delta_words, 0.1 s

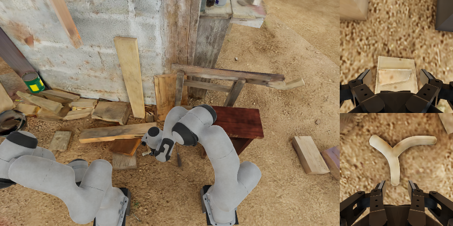R -87 1304 500, -2 100 1, 45 0 89, 40. L -497 1337 291, 34 94 6, 16 0 -99, 85. Camera 1376, 1 84 54, 100 -1 0

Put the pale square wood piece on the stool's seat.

R left 9 down 29 away 1 tipaway 0 L right 15 down 10 away 1 ccw 1 tipright 2 open 1
